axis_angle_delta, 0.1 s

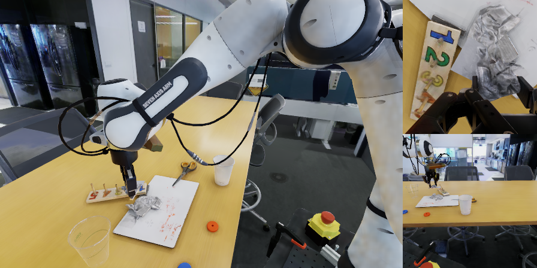R 617 219 105, 2 -2 -100, -95 32 -2, 49. Camera 115 451 547, 59 -68 -42, -74 -67 3

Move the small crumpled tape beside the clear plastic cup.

position: -0.8 4.3 1.9; rotation: 0.20 0.19 -0.96 5.6; gripper: 1.0
